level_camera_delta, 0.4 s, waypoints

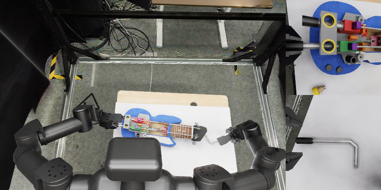R 583 1299 216, 13 99 5, -39 0 92, 54. L -151 1247 277, 41 91 -6, -13 0 -99, 20. Camera 1364, 2 93 36, 100 -2 0

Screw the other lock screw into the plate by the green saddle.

R500500500500500500501 L500502500500499501480
